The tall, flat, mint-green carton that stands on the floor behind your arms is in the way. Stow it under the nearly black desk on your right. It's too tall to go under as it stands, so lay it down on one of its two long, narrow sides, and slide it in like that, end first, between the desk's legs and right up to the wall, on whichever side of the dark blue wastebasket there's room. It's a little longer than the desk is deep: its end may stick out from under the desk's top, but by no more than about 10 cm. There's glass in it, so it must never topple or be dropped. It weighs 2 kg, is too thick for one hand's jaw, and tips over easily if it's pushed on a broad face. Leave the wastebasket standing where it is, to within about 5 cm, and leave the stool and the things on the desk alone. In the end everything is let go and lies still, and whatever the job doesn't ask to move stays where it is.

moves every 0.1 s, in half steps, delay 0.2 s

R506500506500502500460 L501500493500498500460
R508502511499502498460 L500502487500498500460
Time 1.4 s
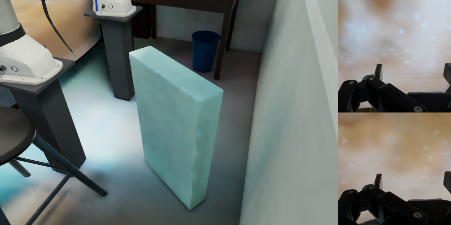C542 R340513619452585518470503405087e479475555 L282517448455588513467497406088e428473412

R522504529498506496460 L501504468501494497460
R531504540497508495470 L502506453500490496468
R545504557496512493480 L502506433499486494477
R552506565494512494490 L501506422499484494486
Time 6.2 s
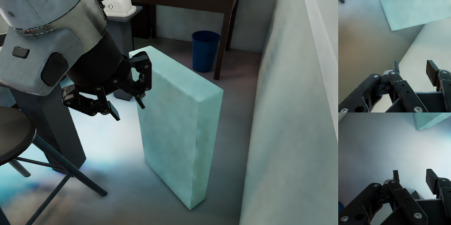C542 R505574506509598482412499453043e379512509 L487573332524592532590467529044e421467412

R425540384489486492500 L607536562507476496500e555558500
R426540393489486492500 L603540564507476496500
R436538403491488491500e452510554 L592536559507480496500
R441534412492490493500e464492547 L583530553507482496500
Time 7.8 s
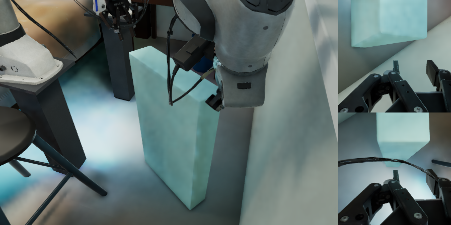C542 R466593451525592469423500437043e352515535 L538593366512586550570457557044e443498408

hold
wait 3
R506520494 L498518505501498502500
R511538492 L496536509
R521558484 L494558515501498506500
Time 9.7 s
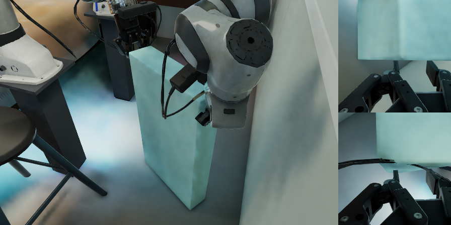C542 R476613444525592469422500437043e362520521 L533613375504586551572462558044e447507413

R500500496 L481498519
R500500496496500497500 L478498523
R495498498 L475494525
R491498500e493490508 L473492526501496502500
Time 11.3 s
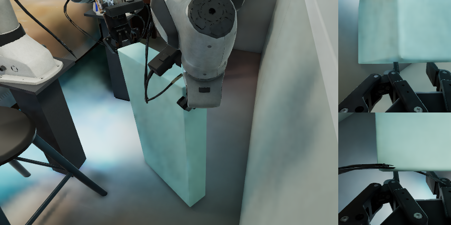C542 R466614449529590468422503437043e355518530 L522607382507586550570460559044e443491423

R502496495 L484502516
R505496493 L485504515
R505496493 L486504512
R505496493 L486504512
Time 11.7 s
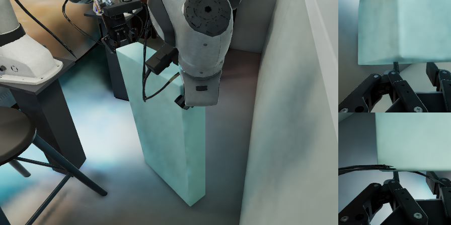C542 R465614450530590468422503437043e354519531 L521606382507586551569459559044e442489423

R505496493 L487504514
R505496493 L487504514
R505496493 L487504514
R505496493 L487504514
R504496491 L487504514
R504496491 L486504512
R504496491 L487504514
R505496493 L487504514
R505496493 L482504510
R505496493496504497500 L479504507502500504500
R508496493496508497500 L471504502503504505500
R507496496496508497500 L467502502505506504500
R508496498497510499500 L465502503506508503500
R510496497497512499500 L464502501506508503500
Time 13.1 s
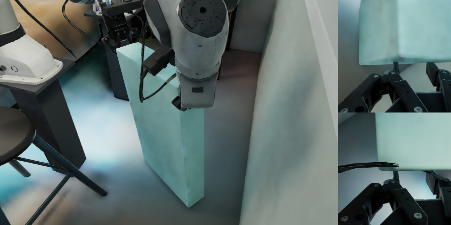C542 R466614450529589466420503440043e354519531 L519606380508586550571460557044e442489423

R510496497497512499500 L464504501505508504500
R509496495496510497500 L464504501505508504500
R507496496496512497500 L463502504505508504500
R507496496496512497500 L462502505507508505500
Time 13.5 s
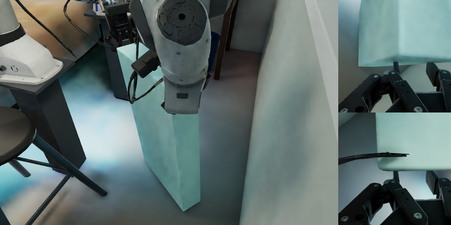C542 R467614451527589463416503446043e355519531 L515606377511585551575459552044e441487422

R507496496496512500500 L464502506507508505500
R506494494496512500500e507494492 L464504506506508503500
R508494493496512500500e508492489 L463502507506508503500
R506494494497512499500 L463502507506508503500
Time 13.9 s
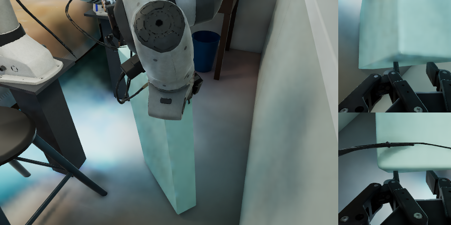C542 R468615451525588460411504454043e355520530 L509606374514584552580460544044e439485421

R505494493496512500500 L464502508506508503500
R505494493496512500500 L464502508506508503500
R506496494495512498500 L465502510506508503500
R507494492495512498500 L465502510506508503500
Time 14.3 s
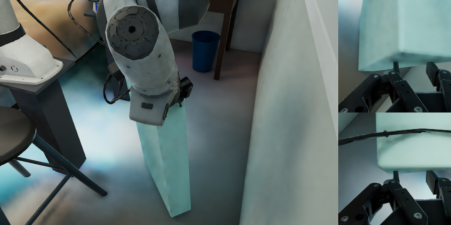C542 R469615452522588457408504461043e356519529 L504606372516584552583460538044e438483420

R505494493496512500500e509494491 L465502510506508503500
R505496493496512500500e511488487 L466502512505508502500
R505496493496512500500 L466504512505508502500
R504496491496510500500 L466502512505508502500
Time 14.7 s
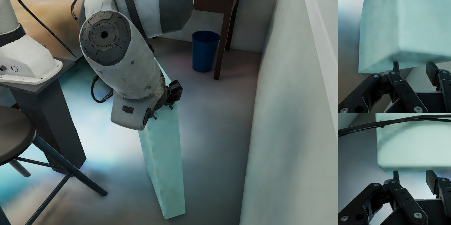C542 R470615452518587454405504470043e357520528 L497606369520583553586460530044e436480419

R502496492496512500500 L465502515508508502500
R504496491496512500500 L465502515508508502500
R504496491496512500500 L466502516505508502500
R504494491496512500500 L467502515505508502500
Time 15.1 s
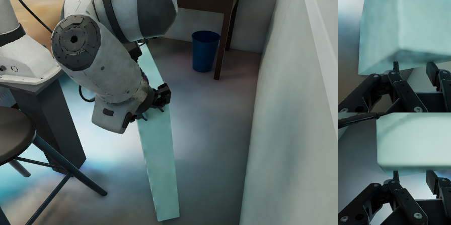C542 R471615452515586452403504477043e358519526 L492606368523582553588460524044e434478418

R502496492496512500500e513490486 L466502516505508502500
R502496492496512502500e515488485 L466502516507508501500
R501494490496512502500 L467502518507508501500
R501494490496512502500 L467502518507506501500
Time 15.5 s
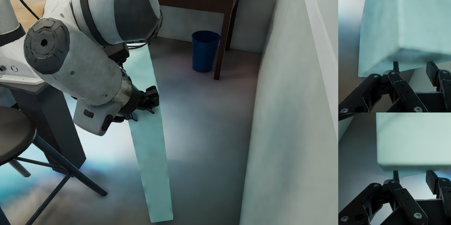C542 R473615453511585449401504486043e360520524 L485606367527581552590460515044e432476418

R501494490496512500500 L469502519505506502500
R501494490496512500500 L468502520505508502500
R503496489494512501500 L468502520505508502500
R503496489496512502500 L468502520507508501500
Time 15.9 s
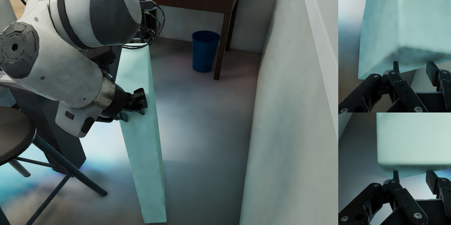C542 R473615453507585448400504493043e362519521 L480606366530580552591460509044e430474417

R503496489496512502500e518490483 L469502522507508501500
R500496488496512502500e517488486 L469502522507508501500
R499496489496512502500 L469502523506508499500
R499496489496512502500 L472502524504508500500
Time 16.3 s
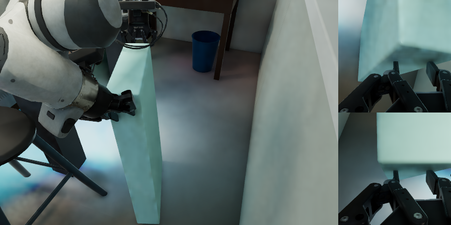C542 R475615453502584446400504503043e365519518 L473606366534578552592460500044e428472416

R499496489496508502500 L483502523e499494510
R505496488496508502500 L487502523505504502500e501498511
R508496486496510502500 L491502521506504503500
R508496485497508504500 L491504521505504502500
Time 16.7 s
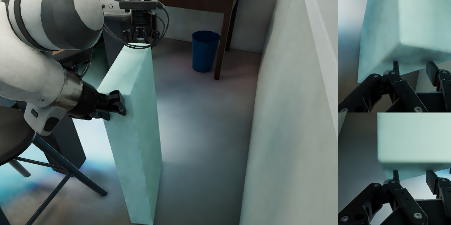C542 R476615453498584445400503509043e368519516 L468606366538578550591460494044e426470416

R507496487497508504500e526488481 L491502521505502502500
R505496488497508504500e525488484 L494502522505504502500
R505496488496508505500 L489502522506506503500
R507496487497508504500 L492502523505504502500
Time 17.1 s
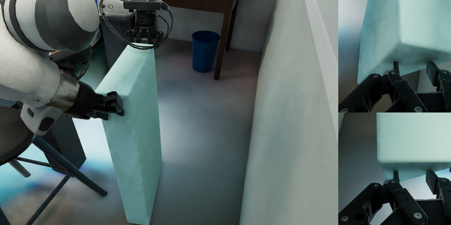C542 R479615452494583445401503515043e372519512 L467606366539577550591461489044e426470417

R504496486497508504500 L494502522505502502500
R498496488 L497502520
R495496487 L498502522
R492496489 L500502521
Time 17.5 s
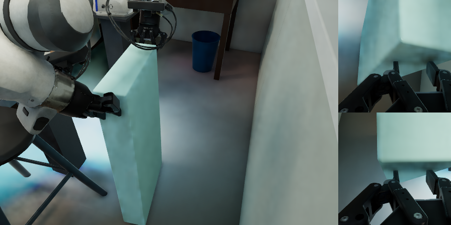C542 R481615452490583444402501519043e377518509 L465606366540577550591462485044e425469417

R492496489 L500502521
R493496490 L500502521
R493496490 L500502521
R493496490 L500502521
R493496490 L500502521
R493496490 L500502521
R493496490 L500502521
R493496492 L501502522
R495496491 L501502522
R495496491 L501502522
R495496491 L501502522
R495496491 L501502522
R495496491 L501502522
R495496491 L501502522
R497490506 L502500520
R500486521 L500500516
R500470534 L500500513
R500460541 L499502510
R498444538 L499502510
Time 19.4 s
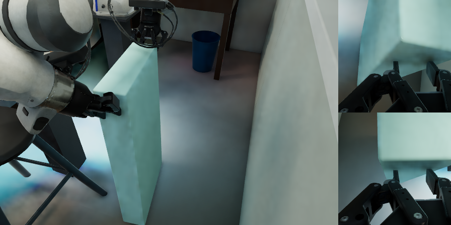C542 R481614453489582444402501520043e377518509 L465606367540577550591462485044e425469417

R497434531501500502500 L499502510502498504500
R496446523e492458515 L500502512
R494456515e494462515 L500498516501498506500
R494460506 L503496521502498508500
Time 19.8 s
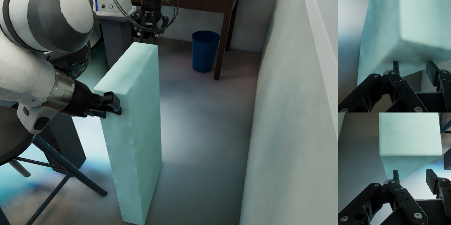C542 R482601459489582443402501520043e375512512 L465606367540576551591463485044e425469417

R494462497 L504492532504498511500
R490470494 L504490537504498511500
R490482482 L505486543505498513500
R491488471 L505482547504498516500
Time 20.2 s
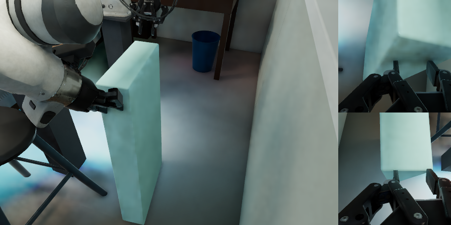C542 R481593459489582443402501520043e374508514 L466605371535578553594468485044e425468419

R488488452 L505482552504498516500
R489484442 L504482550503500514500
R491488459 L500490534503502510500
R493488463e503490501 L500492530502500508500
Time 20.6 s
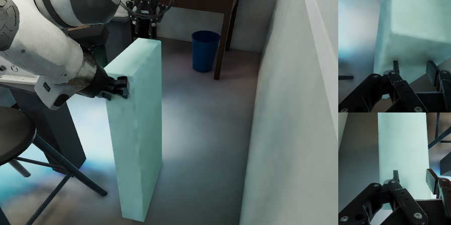C542 R479589450489581443402500520043e373507515 L468601380526579556596478485044e422465424

R491484455e504488500 L499490532503500510500
R488480445 L502488538504500511500
R490478448 L505486547504502511500
R492476452 L505486552502502512500
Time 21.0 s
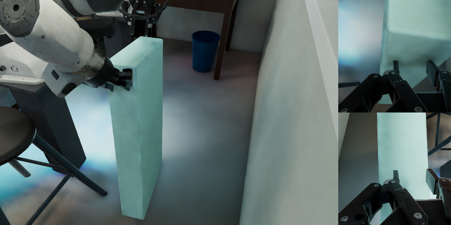C542 R477585439489582443402500520043e373506515 L469599387521579557598485484044e419462427

R495474466 L507482567502502512500
R500478488 L509482570502502512500
R506492515 L507486567503502510500
R502500520 L507488560502502508500
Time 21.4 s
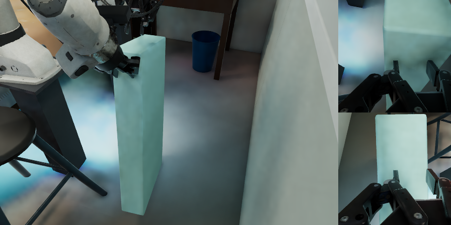C542 R475580430489582443402500520043e374506515 L471596397516579559598493483044e415459431

R501504518 L503492535
R500510516 L502494529499502503500
R501514518 L502494529e484492509
R502514517 L504494528e487494509
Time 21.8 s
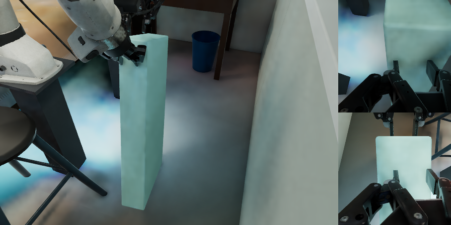C542 R476579432489582444402500519043e374505515 L473593410512579560598499481044e409456433

R503514519 L505496522
R502514520 L504496516
R503516521 L505494518
R501512518 L504498516
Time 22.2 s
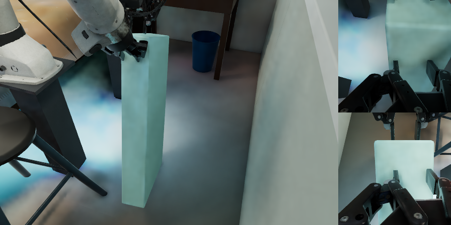C542 R477581434489582444402500520043e374505515 L473593414512579560598500481044e407455435

R501514515 L503498514
R501516518e502490504 L501498515
R501518518e501490502 L501498515
R501520518 L501498515
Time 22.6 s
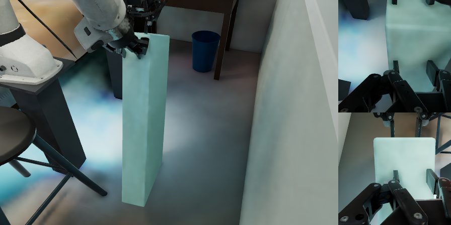C542 R477583437489582443402500520043e374505515 L474592417512579560598499481044e405454435

R501522518 L502498512
R500522513 L501498511
R500522512 L501498506
R499522510 L500498504
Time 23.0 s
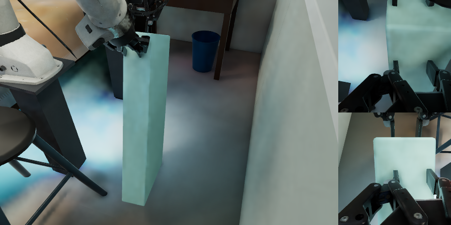C542 R478583439489581443402500519043e374504515 L474592420512579560598499481044e403453434

R499520510
R499520510
R499520510
R498520508
R498520508
R498520508
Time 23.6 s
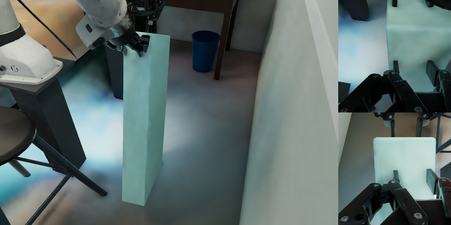C542 R478583439489581443402500519043e374504515 L474592420512579560598499481044e403453434

R498520508
R498520508
R498520508
R498520508
R504514511 L500500504
R508508514504504500500 L502500508
R513506520504506500500 L504500516
R517504523 L507500517501502502500
R514510529 L508500523
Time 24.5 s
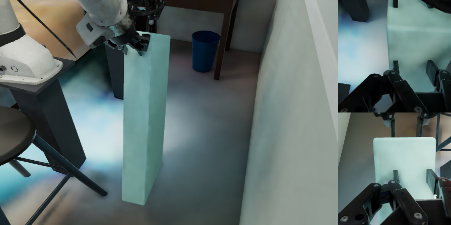C542 R479583441488582444402500521043e375504515 L475591422512579560598499481044e402453434

R509514534 L507500526
R507516542 L511498533
R507518546 L513498536497504499500
R508518548 L514498538
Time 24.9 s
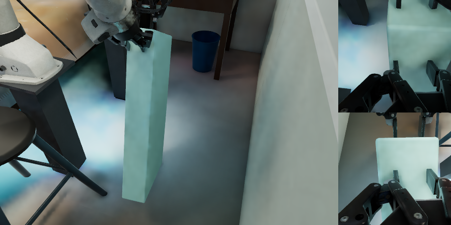C542 R482583446488582444402500522043e376503514 L477591427512578561598500480044e401452435

R505518547 L513500536
R505520547 L515500535
R505520547e512484498 L516500534500502500500
R505520547e514484497 L512506514
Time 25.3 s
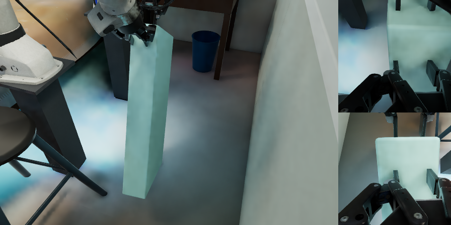C542 R484584455488582444402501522043e377501514 L479590436513579560598500479044e399451435

R504522545 L506512490
R507522546 L504530466
R507524551 L505542459
R506524549 L505556451502502499500
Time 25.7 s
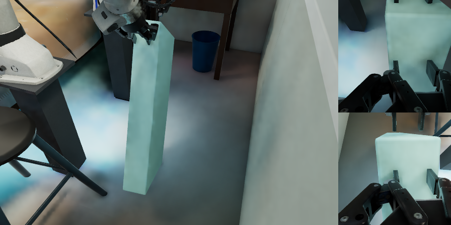C542 R485585462488581443402500522043e378499514 L480591439513579560598500478044e400452437

R506524545 L505560451
R503520530 L506542460
R502522533 L507542462
R502522538 L507548458501500497500
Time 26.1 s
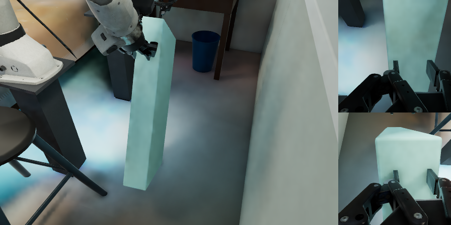C542 R488587471488582443402501522043e380499513 L480602431514578561597501477044e414460444

R501522536 L500546459
R501522531 L501546456
R501522531e518488495 L506544456
R501522531e518488495 L501544461500500500500
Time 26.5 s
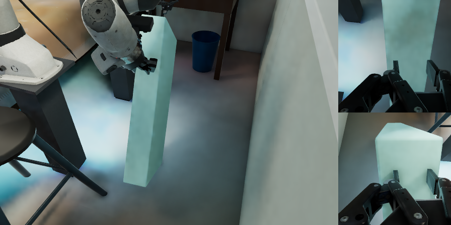C542 R489588477488582444402501522043e382498512 L480611424515577562597500477044e425468444

R502522533 L498548458
R501522531 L503546455502500499500
R500522530 L500544459
R500524530 L497546456
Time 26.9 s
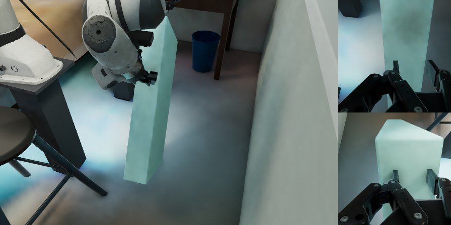C542 R491589483488582444402501522043e385497511 L480619417515577562597500477044e433475442

R500524530504504503500 L497546454502500499500
R499522528 L496542459
R498524530504502500500 L494546455
R497524529 L497546452502500499500
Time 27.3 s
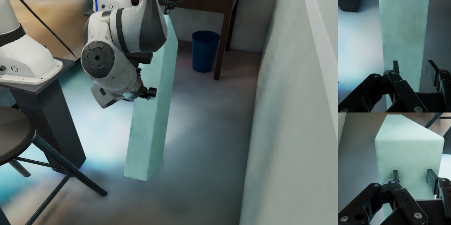C542 R492591489488582444402501522043e388497510 L479628410515576564597500477044e440484438

R496522527 L497540461
R497522524 L492546456505500497500
R496524527504502503500 L492546452
R498524526 L491542459504500498500e519552469
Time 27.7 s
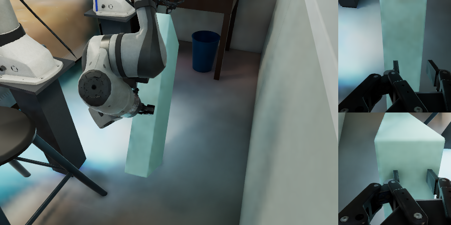C542 R494593495489583445402502522043e390497508 L478636402515574565597500477044e445494431

R497524524e519496494 L490546460
R496524525e521494493 L492548456504500500500
R496524523 L491544459
R496524523504502503500 L489548458
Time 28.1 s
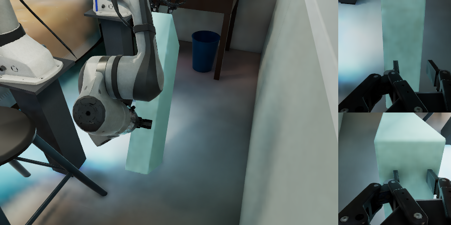C542 R495595500489584446402501522043e394497507 L476644395516573567597500477044e448503425

R496524523 L489552458504500498500
R494522519 L493546470
R495524521 L492554468
R494524522 L492556464504500498500
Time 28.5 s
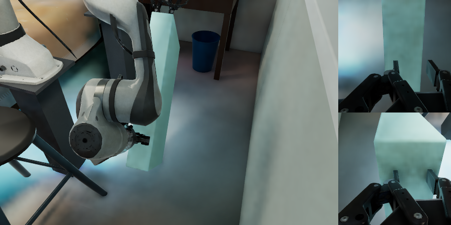C542 R497598506489584448402501522043e398497505 L474653388516571569597500477044e450513417

R495524521504502503500 L493552470
R494524519 L490560473506500499500
R493522517e519498497 L493560474
R494522515e519496497 L494558481504500500500
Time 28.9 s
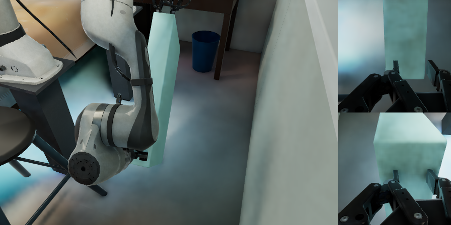C542 R498601512489585449402501522043e403498504 L473663383517569571597500477044e449524410

R494524519 L494564485506500499500
R496524518501502502500 L497564486506500499500
R494522515 L498560488504500500500
R495524516 L496562502506502499500
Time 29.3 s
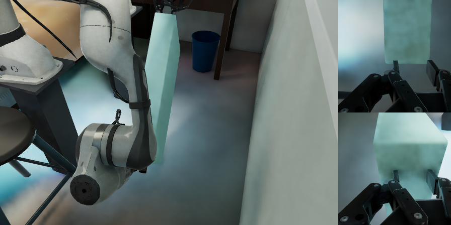C542 R499603517489586449402501522043e407499502 L473675380517566573597500478044e447535404

R496526518501502502500 L503562510506502499500
R495522512 L499550507
R495522512 L502546520504500498500
R497524511 L509540534
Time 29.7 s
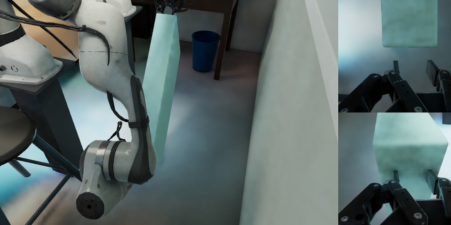C542 R500607523490587451403501522043e412500501 L473686382517563576597500477044e444546400

R497522511 L505536529
R499522510499500503500e524500498 L503536535501500502500
R497520506e521498500 L510526543
R497520506 L508528544502500499500
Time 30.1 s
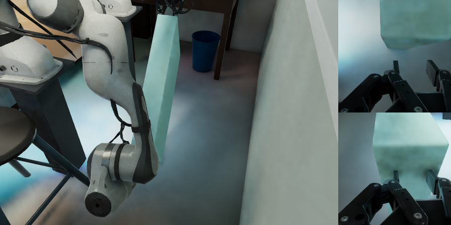C542 R501610528490587451403501522043e417502500 L475693389518562577597500477044e443552402

R497524511499502503500 L501528531
R501528515 L502516520502502499500
R501532522 L503498523
R501528518 L503490530
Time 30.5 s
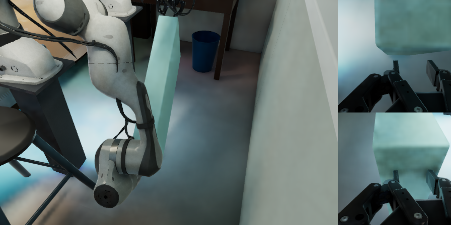C542 R502613533490588453402501522043e422503500 L477697398518561578597500478044e444554405

R498518505498502501500 L501488522
R498514501 L497490515
R496516502 L495494512
R497516504 L497492515e507498521
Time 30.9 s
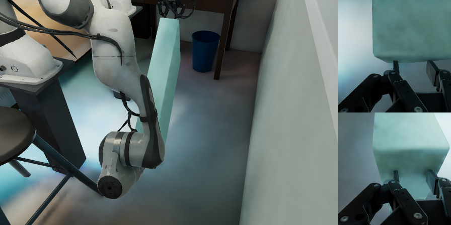C542 R503618539490588454403501523043e429506499 L479695403518561578597501477044e446551408

R497514499497500504500 L500494516e507500526
R497506490 L498496513
R495504487 L498496513
R494506489 L497494515
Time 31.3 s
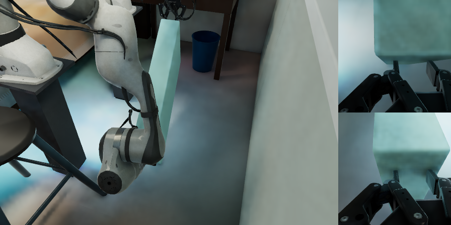C542 R504621542490589455403500522043e432508499 L479694405518562577597500477044e447550412

R494508494 L499492519
R496510493 L501492522
R495504487 L499494519
R494502481 L499496514
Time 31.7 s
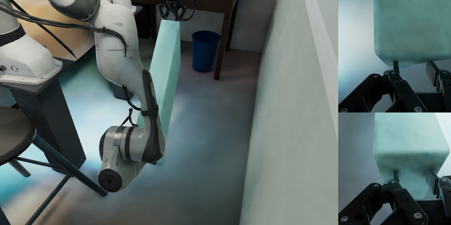C542 R504622545490589456402500522043e434509499 L479693406518562577597500477044e448549413

R492498477 L498496513e499504507
R492498477e492488502 L498496513e499506507
R492498477 L498496513
R492498477 L498496513
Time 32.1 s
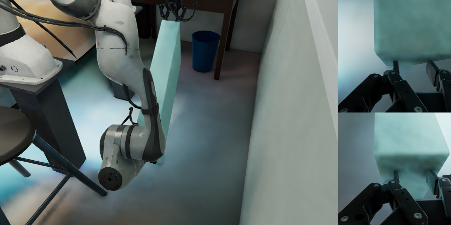C542 R505623545490589456403500522043e435510499 L479693406518562576597500477044e448548413

R492498477 L498496513
R492498477 L498496513
R492498477 L498496513
R492498477 L498496513
R492498477 L498496513
R492498477 L498496513
R492498477 L498496513
R492498477 L498496513
R493502483 L499496514
R493506488 L500494516
R494514494496500502500 L500494521502500499500
R496518497 L501492522498500501500
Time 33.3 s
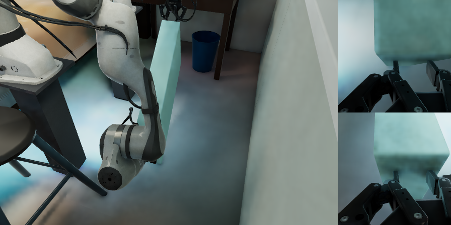C542 R505623545490589456403500522043e435509499 L479693406518562576597500477044e448549414

R496520500 L501492522
R495520498 L501492522498498501500
R494518497495500503500 L500494521
R493518495 L500494521498500501500
